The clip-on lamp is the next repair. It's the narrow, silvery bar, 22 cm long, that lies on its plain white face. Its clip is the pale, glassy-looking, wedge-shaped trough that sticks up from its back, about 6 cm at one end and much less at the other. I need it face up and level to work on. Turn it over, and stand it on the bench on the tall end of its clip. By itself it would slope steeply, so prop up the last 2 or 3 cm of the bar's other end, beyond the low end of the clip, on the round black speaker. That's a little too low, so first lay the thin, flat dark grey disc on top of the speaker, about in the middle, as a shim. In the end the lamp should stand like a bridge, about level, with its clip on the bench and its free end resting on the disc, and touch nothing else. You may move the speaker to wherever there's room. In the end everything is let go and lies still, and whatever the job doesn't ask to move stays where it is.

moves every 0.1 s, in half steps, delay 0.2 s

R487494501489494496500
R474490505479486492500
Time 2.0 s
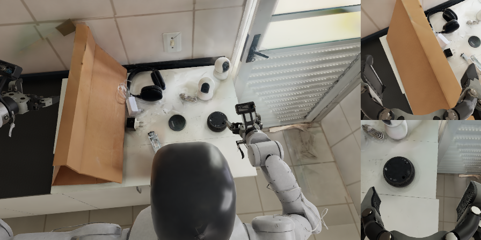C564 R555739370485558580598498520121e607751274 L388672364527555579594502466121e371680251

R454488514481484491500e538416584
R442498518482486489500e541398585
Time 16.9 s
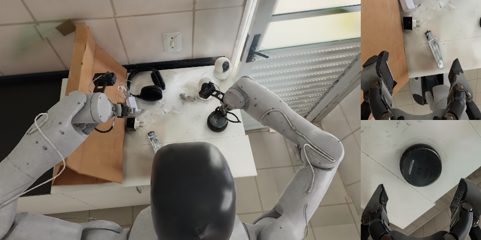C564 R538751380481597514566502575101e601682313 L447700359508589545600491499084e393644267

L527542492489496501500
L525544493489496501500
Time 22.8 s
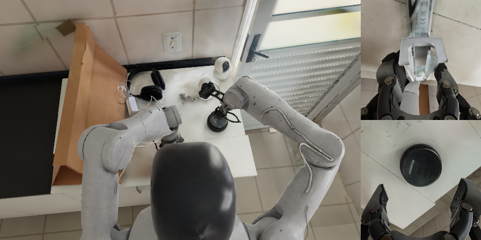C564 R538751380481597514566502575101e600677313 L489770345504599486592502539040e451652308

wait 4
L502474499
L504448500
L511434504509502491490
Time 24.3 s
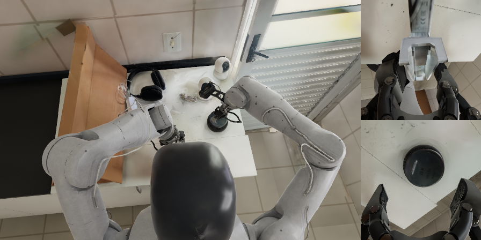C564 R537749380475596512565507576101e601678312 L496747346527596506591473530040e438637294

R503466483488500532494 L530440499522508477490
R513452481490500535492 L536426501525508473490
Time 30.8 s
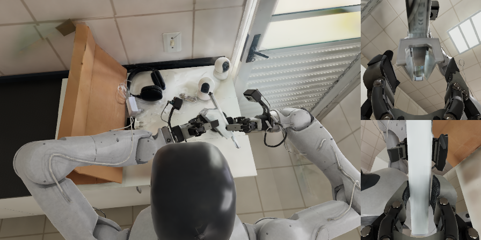C564 R535696340402490482482580557033e629698281 L528692346593494537516417446075e415646297

L474504486
L447506471
L460504479e449514479
R501502502507500492490 L462494475e444516473
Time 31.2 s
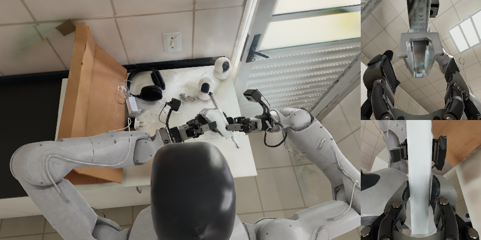C564 R535696340402490482482580557033e629698281 L525693344593494536516418446075e412646295

R500504504513498485490 L451486461
R501498506513498485490 L455484463
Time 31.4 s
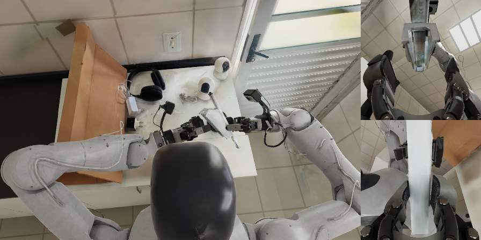C564 R535696340402492482483580558033e629698281 L521693342593494537517418446075e406647292

R497504512516496482490 L465470466
R494512520522496475490 L470456459e449502431
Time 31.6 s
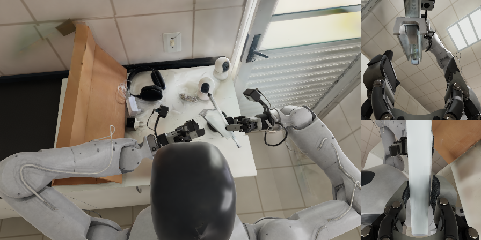C564 R535697340402498481487578561033e629697282 L516692338593494537516417446075e401648288

R494506516514498483490 L482464471e463506453
R491508519514496483490 L495484489
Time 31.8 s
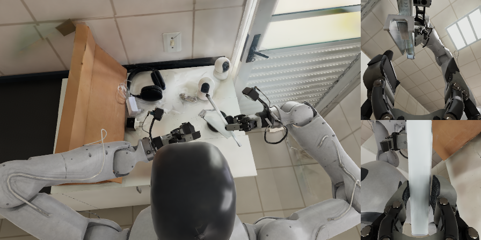C564 R535698342402507480492575566033e628696284 L512689335593495537517417446075e396648282

R487524530522496475490
R481528540524494471490
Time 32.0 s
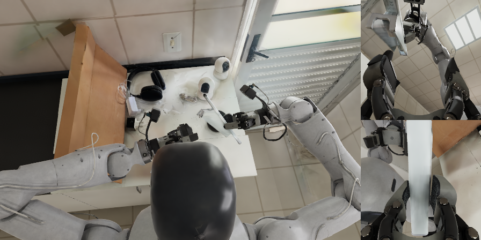C564 R534700343403514480496572570033e627695286 L511686332593494537516417446075e393648278

R478530543525494473490
R475536547524494471490
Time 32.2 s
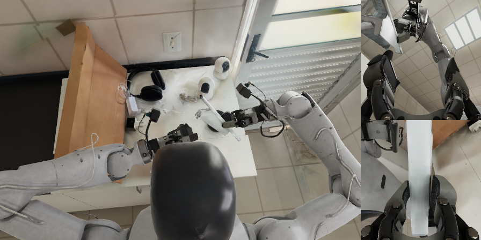C564 R533703346405525480502566575033e625693289 L511686332593494537516417446075e393648278

R471540548522494472490
R470544549523494474490
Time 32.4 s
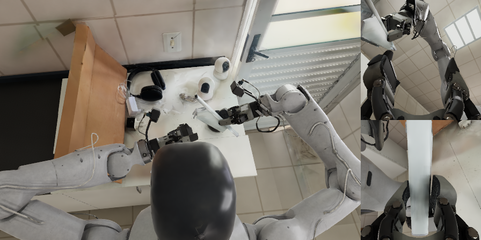C564 R531707351409537481507559581033e622691294 L511686332593494537516417446075e393648278

R471546548522494475490e462496546
R481528531514496483490e474502529
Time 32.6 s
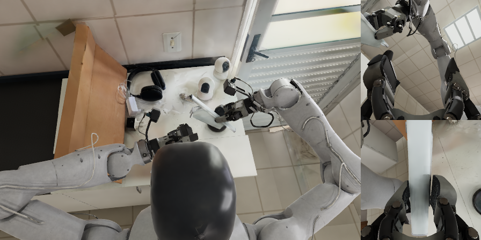C564 R528712356414548483511550586033e619689299 L511686332593494537516417446075e393648278

R478532530512496483490
R477546541518496476490
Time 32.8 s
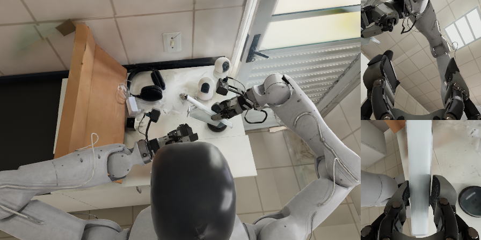C564 R526717360419556485513543589033e615689303 L511686332593494537516417446075e393648278

R478536530512496483490
R478538528512496483490
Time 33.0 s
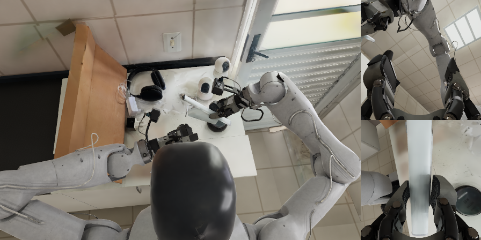C564 R524721364423563488515537592032e613689305 L511686332593494537516417446075e393648278

R479550540519496478490
R479540527512496483490
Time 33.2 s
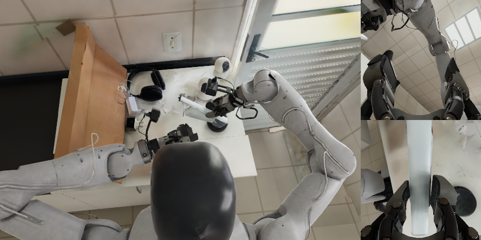C564 R522724367427568490516531594032e609688308 L511686332593494537516417446075e393648278

R481542526513496481490
R482554537520496476490
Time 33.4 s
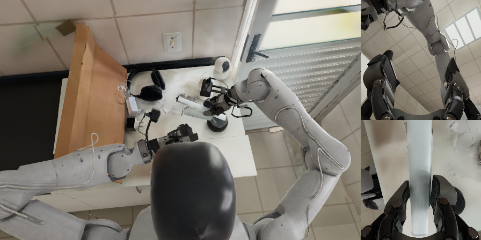C564 R520729371432573494517524596032e606687311 L511686332593494537516417446075e393648278

R480540524512496483490e472514521
R481542522512496483490e472516520
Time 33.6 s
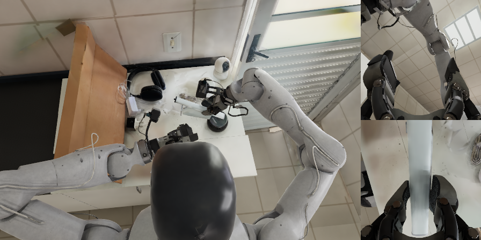C564 R519734374438579498517516597032e604687313 L511686332593494537516417446075e393648278

R482552532518498476490
R481540517512498483490
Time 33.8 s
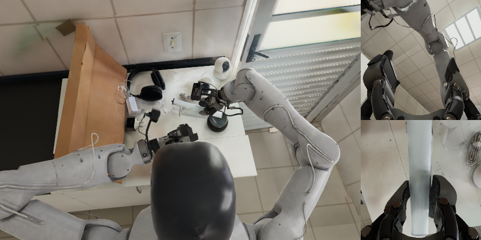C564 R518739378445584503517508598032e600689316 L511686332593494537516417446075e393648278

R485536511511496486490
R491542515514496483490
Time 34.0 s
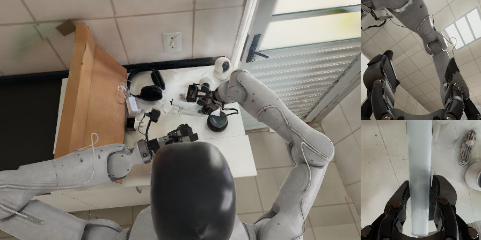C564 R516743380450586506517503599032e598689317 L511686332593494537516417446075e393648278

R489538509510496484490
R491532504505498491490
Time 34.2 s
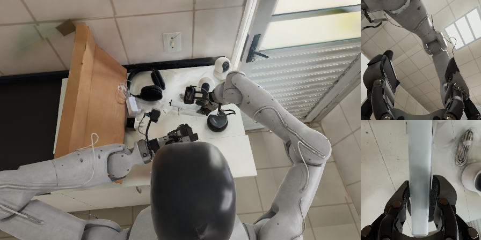C564 R516747382455589510516497599032e596689318 L511686332593494537516417446075e393648278

R493528503
R497528503
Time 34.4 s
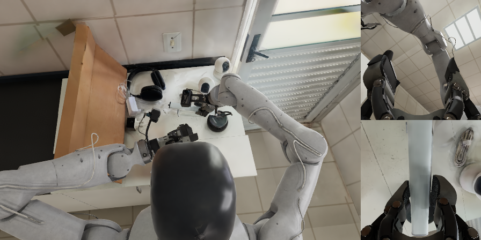C564 R515750383459590513515493599032e594690319 L511686332593494537516417446075e393648278

R499524503
R499520503501500497490
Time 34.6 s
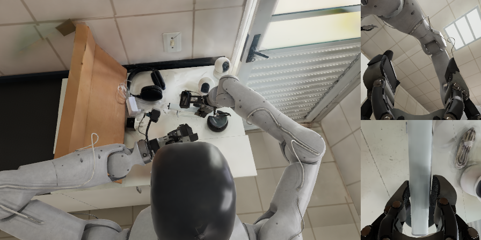C564 R514753383459590513514493599032e593691319 L511686332593494537516417446075e393648278

R499518503
R497516503e497516503
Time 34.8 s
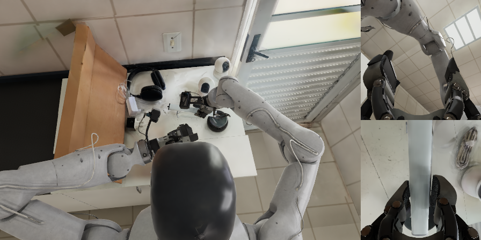C564 R514755383460591513514492599032e593691320 L511686332593494537516417446075e393648278

R499516503e497516503
R496514502
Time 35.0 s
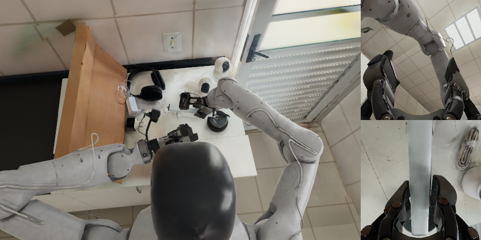C564 R514756384460591513514492599032e593692320 L511686332593494537516417446075e393648278

R496508502
R498504501
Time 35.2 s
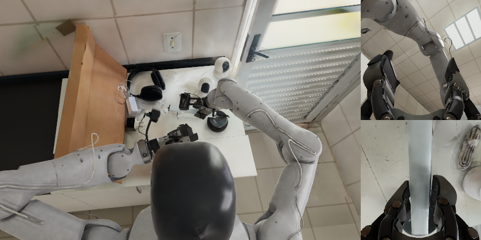C564 R514758384460591513514492599032e592694320 L511686332593494537516417446075e393648278

hold
hold
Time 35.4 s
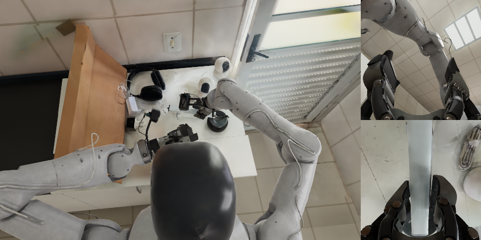C564 R514758384460591513514492599032e592694320 L511686332593494537516417446075e393648278

hold
R500512500502498499490
R500520500
R499522498
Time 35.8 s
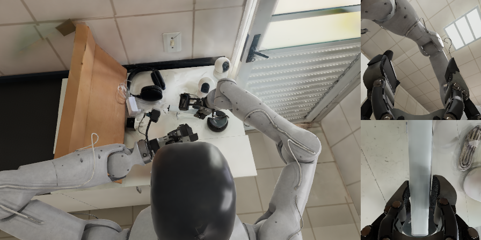C564 R514758384460591513514491599032e592694320 L511686332593494537516417446075e393648278

R499518498498498501490
R499512498
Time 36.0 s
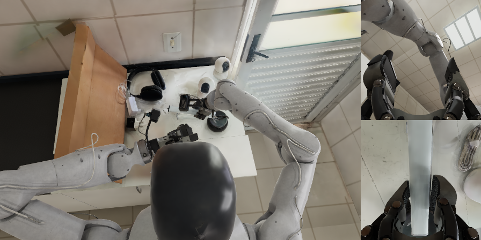C564 R513760384460591514514491599032e592695320 L511686332593494537516417446075e393648278

R502512499
R502512499
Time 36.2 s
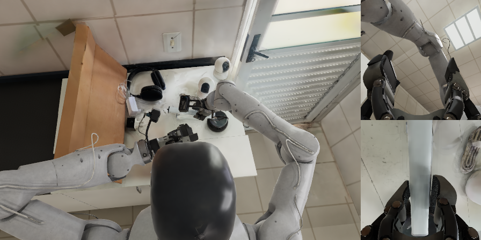C564 R513762384460591513513491599032e592696320 L511686332593494537516417446075e393648278

R501514497
R501514497
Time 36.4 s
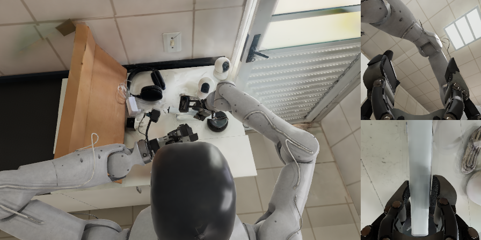C564 R513763384460591513513491599032e592696321 L511686332593494537516417446075e393648278

R502508499
R500504500
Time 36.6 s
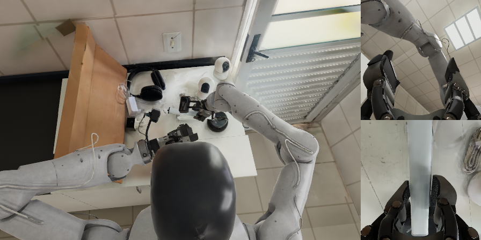C564 R513764384460591513513492599032e592697321 L511686332593494537516417446075e393648278

hold
hold
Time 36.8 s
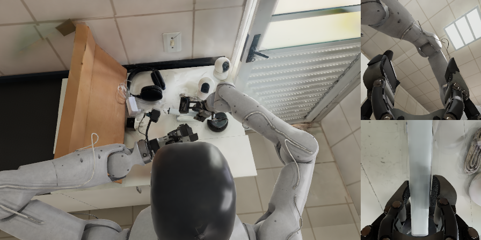C564 R513764384460591513513492599032e592697321 L511686332593494537516417446075e393648278

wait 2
R502502499499500498535
R502500499499498498535
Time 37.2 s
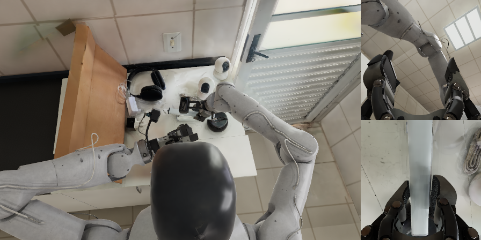C564 R513764384460591513513492599032e592697321 L511686332593494537516417446075e393648278

R500500500500498500529
R500500500502500499510
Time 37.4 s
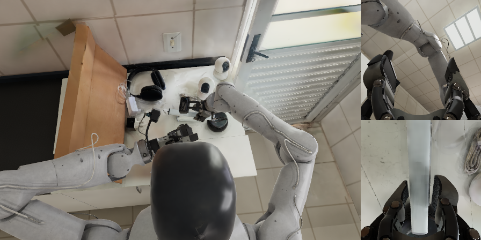C564 R513765384460591513513492599047e592697321 L511686332593494537516417446075e393648278

hold
hold
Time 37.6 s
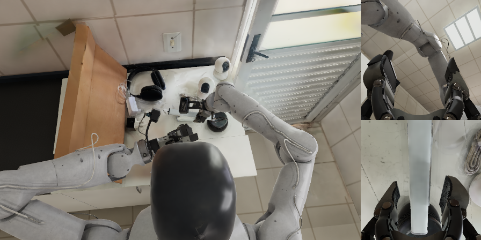C564 R513765384460591513512492599066e591697321 L511686332593494537516417446075e393648278

hold
hold
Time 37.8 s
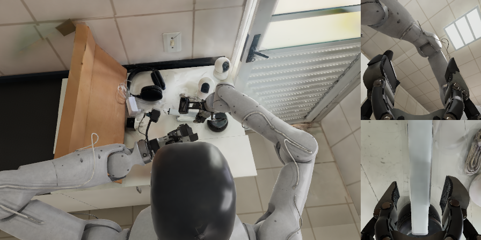C564 R513765384460591513512491599066e592697321 L511686332593494537516417446075e393648278

R503480501500500500506
R500462500500500500506
R497438503501500502510
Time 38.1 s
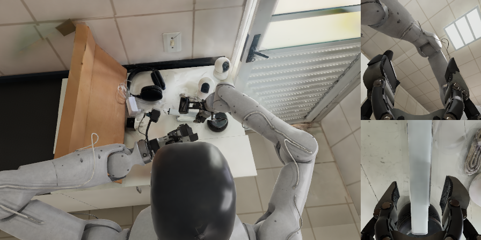C564 R514764384461591513512492599068e592696321 L511686332593494537516417446075e393648278

R496426502501500502508
R497424503503500501505
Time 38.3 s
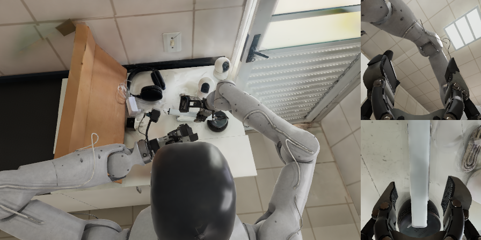C564 R514759383461591512512492599075e592694320 L511686332593494537516417446075e393648278

R497428503
R496456502
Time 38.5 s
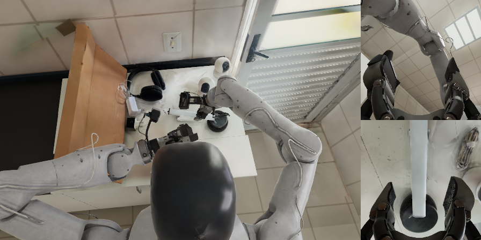C564 R514753384461591512513492599079e592692320 L511686332593494537516417446075e393648278

R497482503e498504501
Re499510503
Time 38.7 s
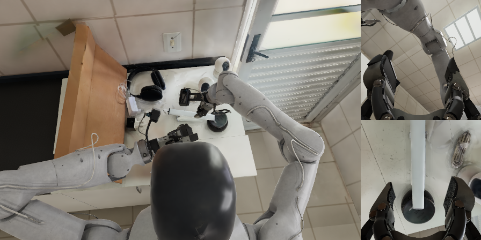C564 R514747384460591513512492599079e592689320 L511686332593494537516417446075e393648278

hold
hold
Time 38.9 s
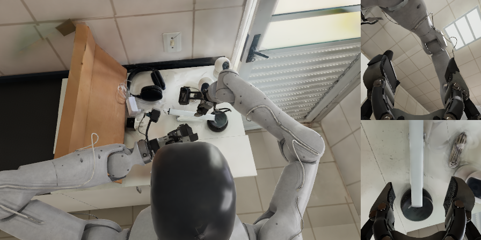C564 R514746384461591513512491599079e592689320 L511686332593494537516417446075e393648278

hold
hold
